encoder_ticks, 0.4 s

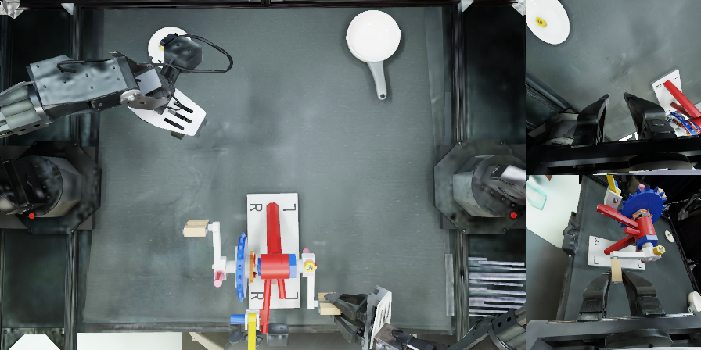R joints 56 7 30 -67 60 86, -223 -123 123, 27 77 -58, 91 0 42, 16. L joints 24 -6 20 -4 71 -38, 115 163 155, -3 -9 -100, -47 -88 9, 29. Camera -21 -3 832, 6 1 -100, 0 -100 -1
2690,2131,2390,1285,2729,3031,16,2322,1982,2274,2000,2851,1616,29

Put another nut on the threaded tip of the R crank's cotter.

2636,2147,2513,1167,2648,3167,15,2513,2068,2287,2026,2778,1469,29
